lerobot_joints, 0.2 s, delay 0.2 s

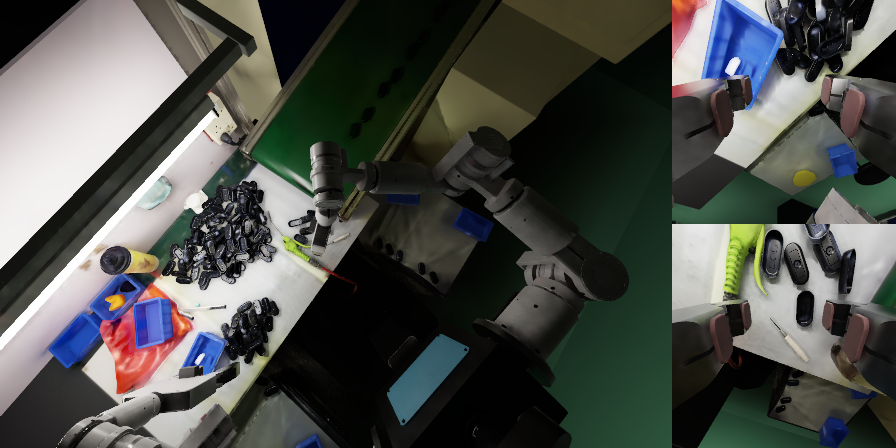R joints 1 92 22 -50 77 102 18, 530 -72 49, 5 7 -100, 51 -86 -3, 101. L joints -150 -72 113 -105 -69 149 -23, 440 453 113, -8 0 -100, -63 -77 5, 102. Camera 383 5 1037, 14 -15 -98, -70 -72 1
{"right_j1.pos": 0.9, "right_j2.pos": 92.3, "right_j3.pos": 21.6, "right_j4.pos": -50.3, "right_j5.pos": 76.9, "right_j6.pos": 102.0, "right_j7.pos": 17.9, "right_grip.pos": 100, "left_j1.pos": -150.0, "left_j2.pos": -72.2, "left_j3.pos": 113.3, "left_j4.pos": -105.1, "left_j5.pos": -69.0, "left_j6.pos": 149.0, "left_j7.pos": -22.6, "left_grip.pos": 100}

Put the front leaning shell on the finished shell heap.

{"right_j1.pos": 3.8, "right_j2.pos": 95.6, "right_j3.pos": 22.1, "right_j4.pos": -41.6, "right_j5.pos": 75.2, "right_j6.pos": 104.4, "right_j7.pos": 15.8, "right_grip.pos": 100, "left_j1.pos": -150.0, "left_j2.pos": -72.2, "left_j3.pos": 113.3, "left_j4.pos": -105.1, "left_j5.pos": -69.0, "left_j6.pos": 149.0, "left_j7.pos": -22.6, "left_grip.pos": 100}
